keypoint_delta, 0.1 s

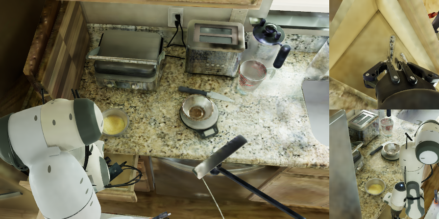R -297 1157 362, -4 100 6, -75 1 -66, 22. Camera 1040, -1 86 51, 100 1 0

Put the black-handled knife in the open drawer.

R495450494503500488509500495
